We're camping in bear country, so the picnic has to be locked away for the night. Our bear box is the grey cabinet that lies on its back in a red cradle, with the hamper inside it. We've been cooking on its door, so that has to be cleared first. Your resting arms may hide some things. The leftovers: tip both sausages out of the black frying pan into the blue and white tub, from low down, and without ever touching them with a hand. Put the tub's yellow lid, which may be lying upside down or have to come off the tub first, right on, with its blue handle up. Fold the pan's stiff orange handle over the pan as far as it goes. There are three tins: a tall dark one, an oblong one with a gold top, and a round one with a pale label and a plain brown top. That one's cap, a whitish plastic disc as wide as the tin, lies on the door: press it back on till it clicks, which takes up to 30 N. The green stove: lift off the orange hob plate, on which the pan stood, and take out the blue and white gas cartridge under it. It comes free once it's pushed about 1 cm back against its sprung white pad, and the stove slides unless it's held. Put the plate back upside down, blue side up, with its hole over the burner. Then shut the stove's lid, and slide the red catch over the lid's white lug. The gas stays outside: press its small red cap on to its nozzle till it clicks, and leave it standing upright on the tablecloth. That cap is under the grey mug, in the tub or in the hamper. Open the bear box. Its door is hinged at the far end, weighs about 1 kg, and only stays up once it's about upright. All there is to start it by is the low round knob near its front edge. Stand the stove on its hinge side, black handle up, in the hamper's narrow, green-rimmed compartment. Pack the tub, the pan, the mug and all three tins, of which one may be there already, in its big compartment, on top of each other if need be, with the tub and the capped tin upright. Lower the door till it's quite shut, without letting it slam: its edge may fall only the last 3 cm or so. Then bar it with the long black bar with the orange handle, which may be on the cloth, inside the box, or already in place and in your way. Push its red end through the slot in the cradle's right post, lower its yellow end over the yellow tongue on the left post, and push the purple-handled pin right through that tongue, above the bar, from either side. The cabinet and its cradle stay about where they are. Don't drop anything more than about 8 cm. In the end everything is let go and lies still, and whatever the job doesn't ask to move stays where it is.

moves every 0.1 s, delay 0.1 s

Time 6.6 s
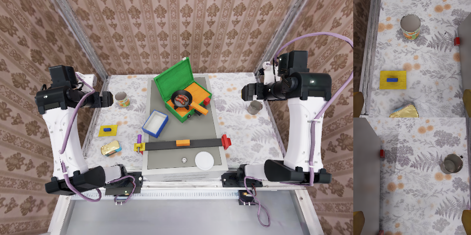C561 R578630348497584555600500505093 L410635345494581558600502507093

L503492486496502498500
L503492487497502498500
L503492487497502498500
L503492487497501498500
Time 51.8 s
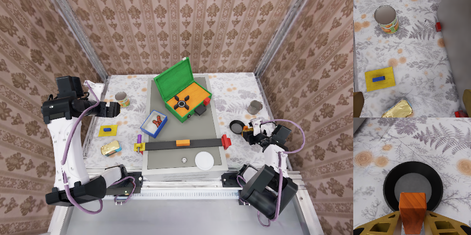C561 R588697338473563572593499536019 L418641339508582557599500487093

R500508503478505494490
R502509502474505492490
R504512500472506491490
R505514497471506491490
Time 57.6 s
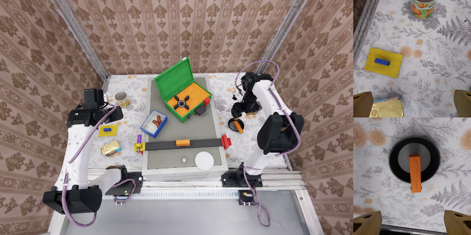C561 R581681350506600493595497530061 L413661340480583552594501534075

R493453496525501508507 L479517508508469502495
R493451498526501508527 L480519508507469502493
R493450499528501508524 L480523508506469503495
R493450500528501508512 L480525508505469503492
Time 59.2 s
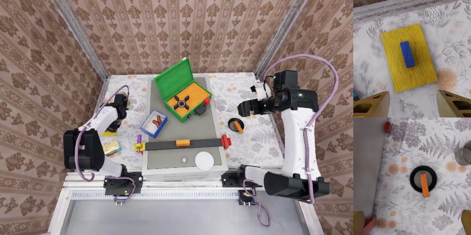C561 R577647342488587547597502522092 L400694344442581511519501598042

R500483508510500500500 L484505501502484506500
R500491505506500500500 L485505500501485506500
R501497504 L487502500500489506500
R501500503 L487501499500490506500
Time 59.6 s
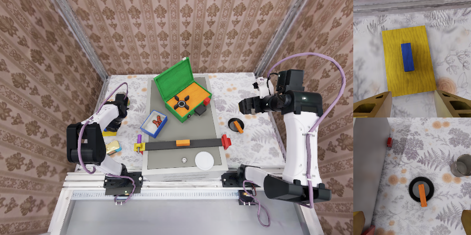C561 R577642344487582556597500523093 L398698345441581506506498600039

L487501498499491506500
L486503497498490506500
L486503497497491506500
L488501496497493506500
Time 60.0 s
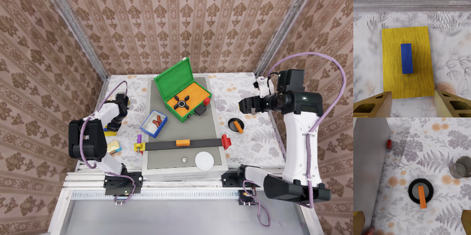C561 R577641344487582556597500522093 L397700346441580502499497600039

L489497495497495506500
L490496495497496506500
L490495495497497506500
L490496494496497506500
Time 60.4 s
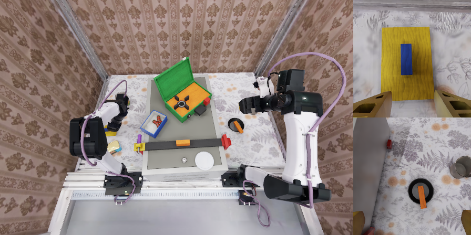C561 R577641344487582556597500522093 L397701346441580501496496600039

L490496494496497506500
L491497494496498505500
L494497493496499503500
L497498493496499502500
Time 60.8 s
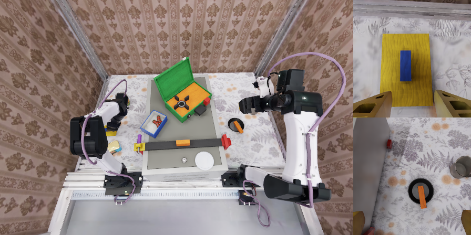C561 R577642344487582556597500522093 L395700346437578500495496600039

L499499495
L500500497
hold
hold
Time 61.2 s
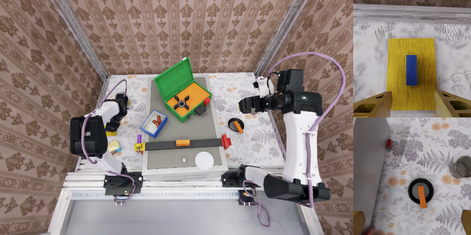C561 R577642344487582556597500522093 L394699345436577497494499600039

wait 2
L496507501502501499500
L491513501503502499500
L487519500502502499500
L487521501502503499500
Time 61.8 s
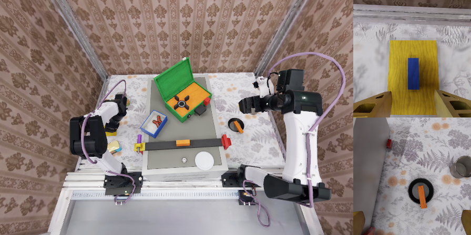C561 R577642344487582556597500522093 L392701344436577496493499600039

L489518505503504499500
L494514507503504499500
L495514506502504499500
L496514506502503499500
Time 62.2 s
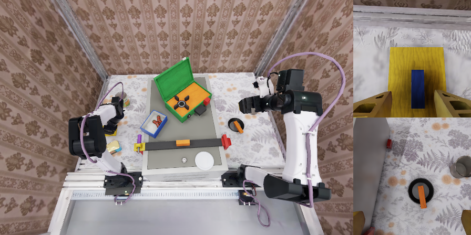C561 R577642344487582556597500522093 L388704343436577496493499600039

L495515504501503499500
L495514503
L496514503501503499500
L496514502
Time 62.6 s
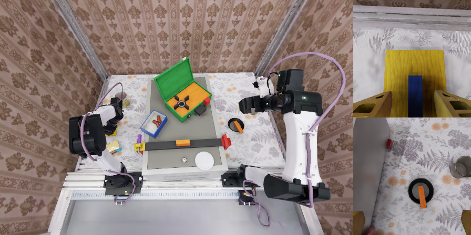C561 R577642344487582556597500522093 L386707344436577496493499600039

L497513503
L498510503
L500508504
L501507503
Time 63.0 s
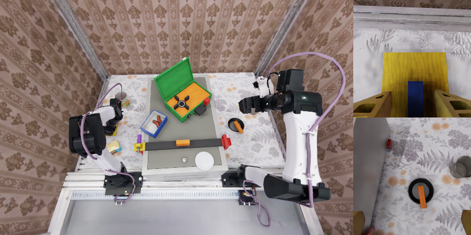C561 R577642344487582556597500522093 L385708344436577496493499600039

L501507502
L501507502
L501506502
L501504503
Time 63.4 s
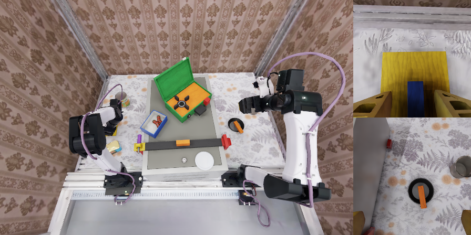C561 R577642344487582556597500522093 L385709344436577497495499600039

L501502502
L501502501
hold
hold
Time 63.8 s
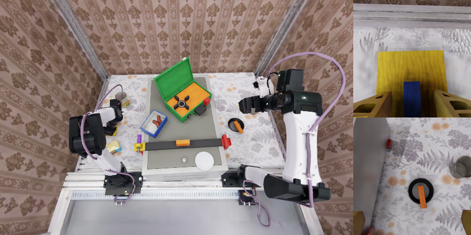C561 R577642344487582556597500522093 L385710344436577499496498600039

hold
hold
L500500499499499500461
L500500499499499500461
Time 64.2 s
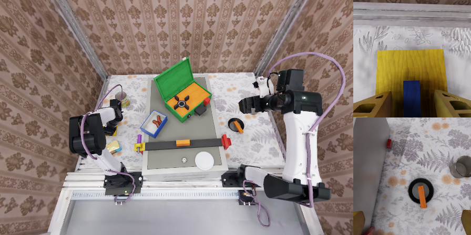C561 R577642344487582556597500522093 L385710344437577499496498600028

L500500499499499500484
L500500499499499500487
L500500499499499500487
L500500499499500500487
L500491499498501500490
L500482499496502500490
L508466499497508500490
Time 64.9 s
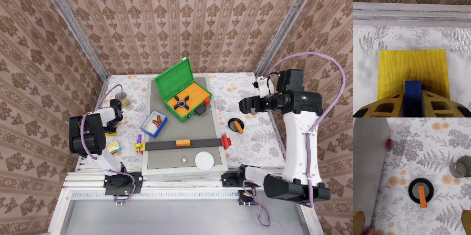C561 R577642344487582556597500522093 L385710344437577498496499600014

L515451501499514500490
L525442501501521499490
L532437503502526499490
L535440502502528499490
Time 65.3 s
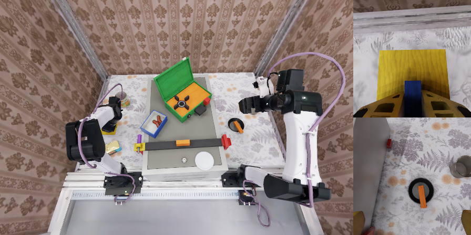C561 R577642344487582556597500522093 L389700344438578504507501600014

L536444500500529499490
L535446499500529499490
L535445499501529499490
L535445499502529499490
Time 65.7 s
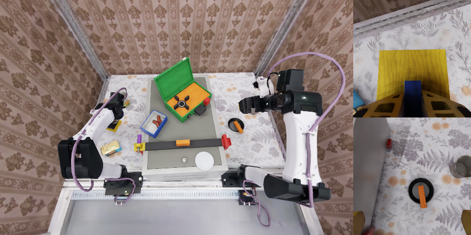C561 R577642344487582556597500522093 L400685344443579521534500594014

L536445498502529499490
L536445497502529499490
L536445496502529499490
L536445495503529499490
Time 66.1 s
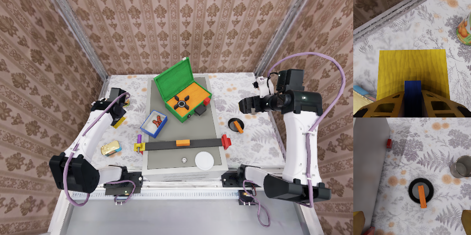C561 R577642344487582556597500522093 L410672345452580535558499582014

L536445495503530499490
L536445494503530498490
L536444494504530498490
L537446492505530498490
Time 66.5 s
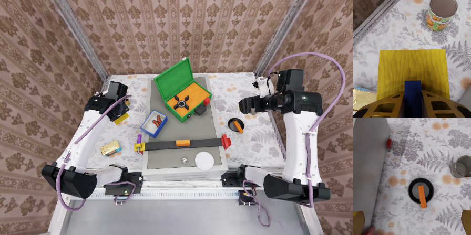C561 R577642344487582556597500522093 L421658345464581546578499563014

L537449489505530498490
L536456486505530498490
L536459483505529498490
L536465480505530499490
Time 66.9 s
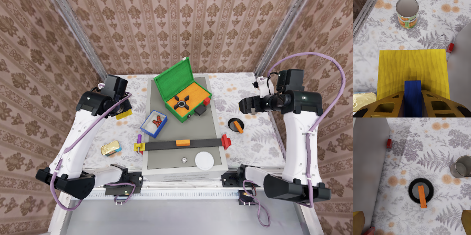C561 R577642344487582556597500522093 L432646344479581555592497540014

L536467478506530498490
L534471475507529498490
L534473472508529498490
L534476470509529497490
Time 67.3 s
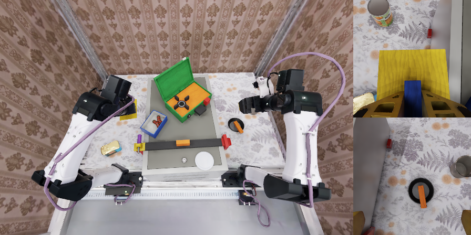C561 R577642344487582556597500522093 L442641339494582557599498513014

L533478469509529497490
L532483468508528497490
L530488469507527498490
L522492477505520498490
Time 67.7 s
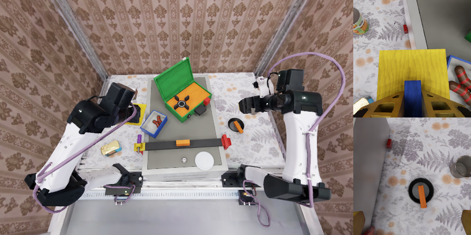C561 R577642344487582556597500522093 L453638330510580560599499485014

L518493480505517497490
L516492482505516497490
L517491481505516496490
L515489483506514495490
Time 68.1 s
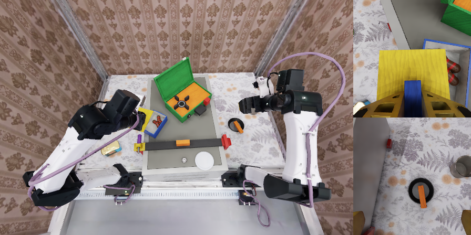C561 R577642344487582556597500522093 L458639325518580557595501469014

L511490486505511495490
L509490488505510495490
L509489490505509495490
L510489489505510494490
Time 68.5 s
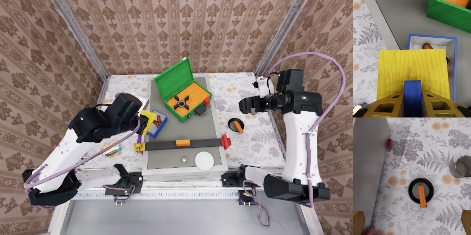C561 R577642344487582556597500522093 L461639322522580556592502461014

L510489488505510494490
L510489488505509494490
L509488490505508494490
L506489493505506494490
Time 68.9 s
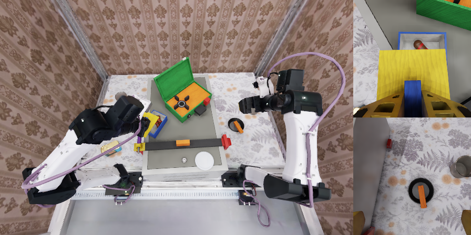C561 R577642344487582556597500522093 L464640320525580554589502455014

L503489495505504493490
L503489495505504493490
L503487495505504493490
L504486496505504493490
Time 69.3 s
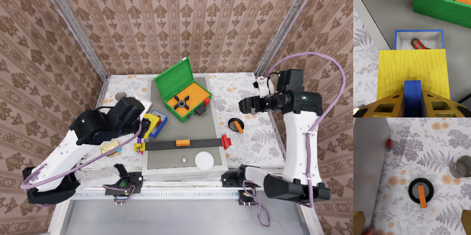C561 R577642344487582556597500522093 L464640319526580554589503454014

L505488497504503493490
L506491500503502495490
L506494502502502496490
L505496502
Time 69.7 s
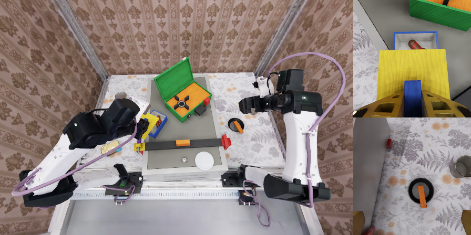C561 R577642344487582556597500522093 L464637318530577555587500452014

L503498502
L501499501
hold
hold
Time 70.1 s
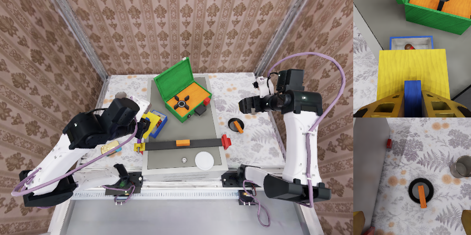C561 R577642344487582556597500522093 L465637318533576556587499450014

hold
L502504506500499502490
L505507511501500504490
L508511517500499506490
L510514522499499508490
L510514522499498508490
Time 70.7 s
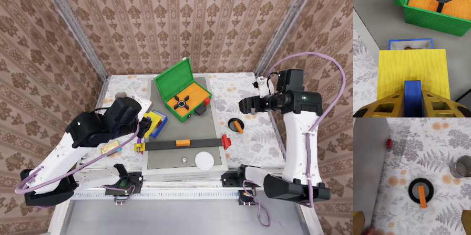C561 R577642344487582556597500522093 L467638320532577556586501450014

L507510517500499506490
L503508512501499504490
L501508511501498504490
L501511511500498504490
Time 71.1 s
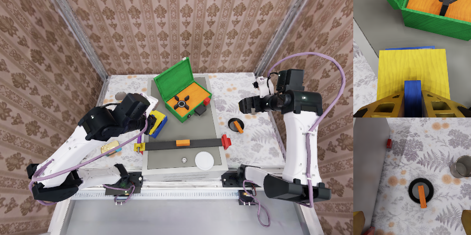C561 R577642344487582556597500522093 L469641324529579555586504449014

L501511511500497505490
L500511511500497505490
L499512509499497504490
L498512508500497504490
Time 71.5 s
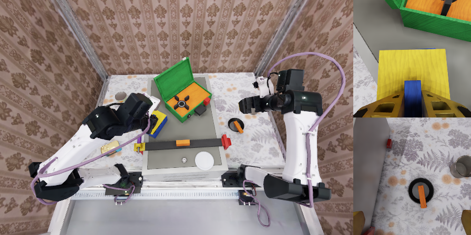C561 R577642344487582556597500522093 L470643325528579554586505449014

L497511507500498504490
L497508506500498503490
L497504506501498503490
L497503506501498503490
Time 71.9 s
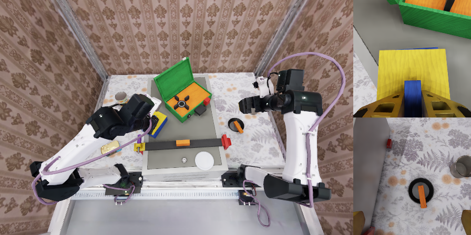C561 R577642344487582556597500522093 L471645326527580554586506449014

L497503505500498503490
L496503505500497503490
L496503504500497503490
L497503504500498502490
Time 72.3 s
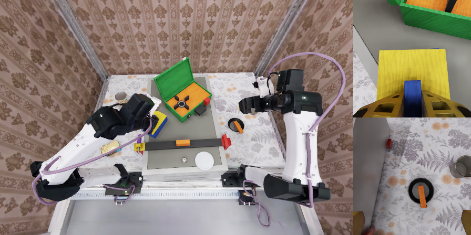C561 R577642344487582556597500522093 L470645326526580554586506449014

L497502502
L498501501
hold
hold
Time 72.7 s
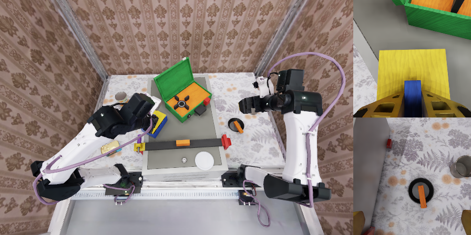C561 R577642344487582556597500522093 L470646327524580555587507451014

hold
L501501499
L502501500
L504501500
L506501501500501498490
L505502500501501496490
L505502500501501493490
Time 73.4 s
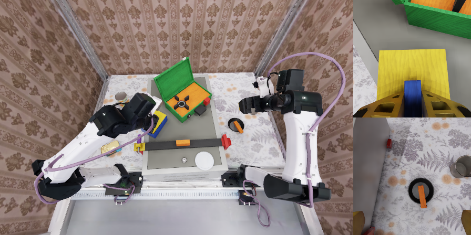C561 R577642344487582556597500522093 L470647328523581554587508451014

L504502499501501492490
L502503497500501491490
L502503496499501492490
L502503496499501493490
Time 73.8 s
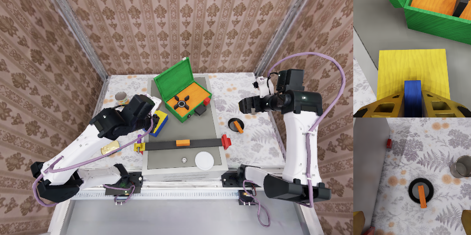C561 R577642344487582556597500522093 L471648329527578557587505452014

L502502495498501495490
L502502495498501496490
L502502495498501497490
L502502495498501497490
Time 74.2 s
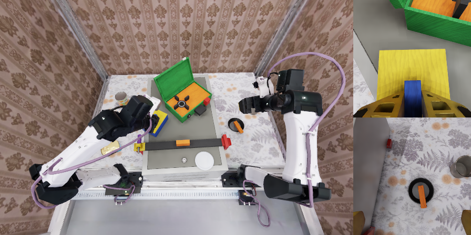C561 R577642344487582556597500522093 L471648329529577557588503452014

L502502495498501497490
L501502495498501498490
L501502496498501498490
L501502496
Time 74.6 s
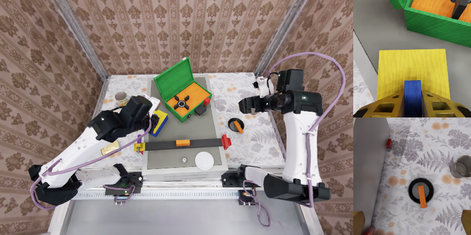C561 R577642344487582556597500522093 L471648329530576558588502452014

L501502496
L501502497
L500501497
L500501497
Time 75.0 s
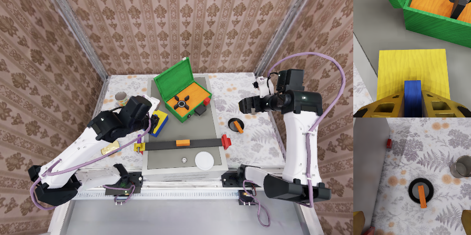C561 R577642344487582556597500522093 L471648328531576557588500452014

L500501498
L500501498
L500501498
L499501498
L499501498
L499501498
L499501499
L499501499
hold
L499501499499500501520
L499501499499500501520
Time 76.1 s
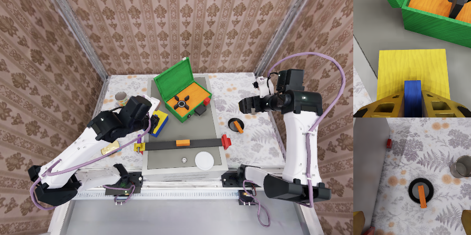C561 R577642344487582556597500522093 L471648328532576556587500451015

L499501499499500501516
L500497503
L500496505503499500500
L500496505503499500500
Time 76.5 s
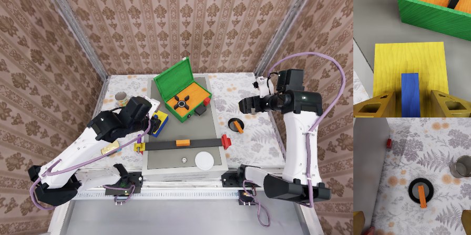C561 R577642344487582556597500522093 L471649327532578553587499450032

L497488499501499501500
L494481492499499502500
L492477490496500504531
L492479490493500505531
L493492494491499506540
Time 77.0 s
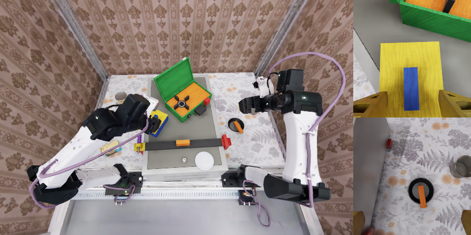C561 R577642344487582556597500522093 L470644325531579552587499450055

L496504497489499507530
L497508498490499506518
L498504500494499503500
L498499500497499501500
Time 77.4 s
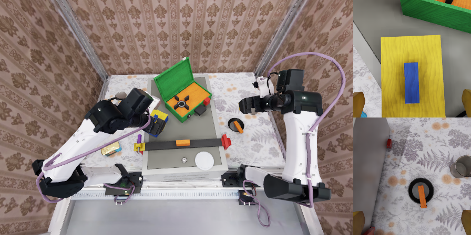C561 R577642344487582556597500522093 L469645324525586545587501450092

L498495500
L499495501
L499495502
L500497502
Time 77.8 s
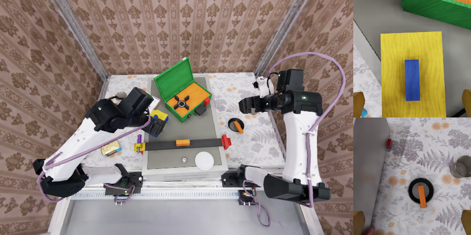C561 R577642344487582556597500522093 L469644324525587544587500450092

hold
hold
hold
hold
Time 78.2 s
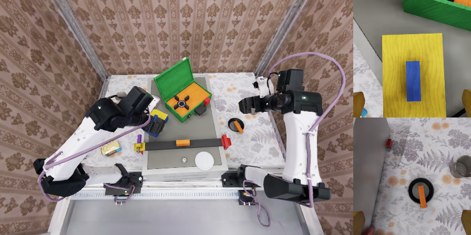C561 R577642344487582556597500522093 L469644324524587543587500451092

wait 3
L500504501501500499500
L501509503502500498500
L503517505
L505521506
L506511506503500497500
L507507507504500496500
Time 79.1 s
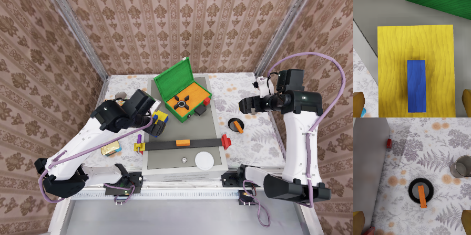C561 R577642344487582556597500522093 L468650324522589541587501452092

L507507508505500495500
L506509507504500496500
L505508506504500497500
L505504506505501496500
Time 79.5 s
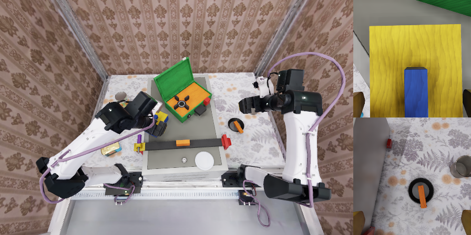C561 R577642344487582556597500522093 L469654325522589541588501452092

L505505506504501496500
L504505505504501497500
L504504505504501497500
L505505505504501497500
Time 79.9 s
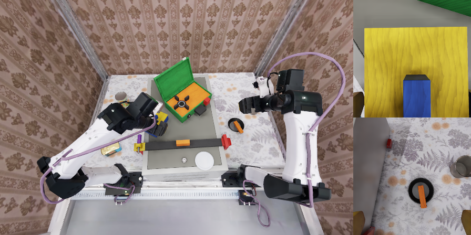C561 R577642344487582556597500522093 L470656326522588541588501452092

L504505504504501497500
L503502504504501497500
L503499503504501497500
L503498503504501497500
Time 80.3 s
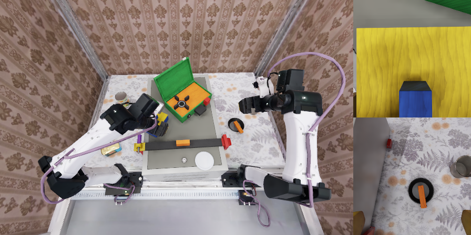C561 R577642344487582556597500522093 L470658327522588541588501452092

L502498502504501497500
L502498502504501497500
L502498502503501498500
L502498502
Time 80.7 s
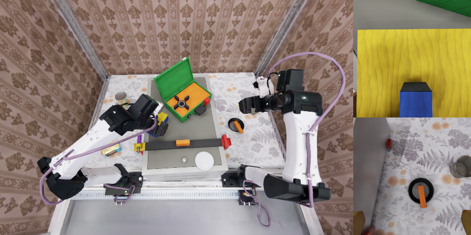C561 R577642344487582556597500522093 L471658327523587543588500453092

L501500502
L500501500
hold
hold
